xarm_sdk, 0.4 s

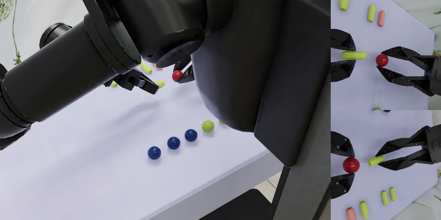R 339 -47 67, 16 68 -72, 97 -24 0, 34. L 341 35 64, 9 -68 -72, -99 -14 0, 17. Camera -402 466 823, 60 -38 -70, -53 -85 0
right.set_servo_cartesian([339.4, -46.9, 67.0, -179.7, -44.0, 76.1])
right.set_gripper_position(314)
left.set_servo_cartesian([341.3, 34.7, 64.4, -180.0, -43.6, -82.2])
left.set_gripper_position(160)

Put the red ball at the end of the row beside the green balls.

right.set_servo_cartesian([275.0, -83.2, 64.1, -179.8, -43.9, 100.9])
right.set_gripper_position(213)
left.set_servo_cartesian([390.9, 27.2, 64.6, -179.9, -43.7, -51.7])
left.set_gripper_position(29)
